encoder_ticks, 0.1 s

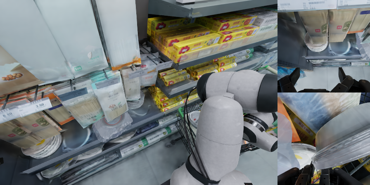R joints -25 36 -55 -137 105 105 66, 253 -773 73, 80 -9 -60, 44 76 47, 18. L joints 7 -64 3 -162 -3 128 11, 353 352 407, 50 -1 -86, -2 -100 0, 89. Camera 68 -83 856, 62 -27 -74, -41 -91 -1
1769,2463,1425,489,3242,3244,2800,18,2131,1320,2084,204,2014,3500,2175,89

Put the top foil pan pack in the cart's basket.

1754,2483,1442,496,3259,3235,2786,4,2131,1320,2084,204,2014,3500,2175,89
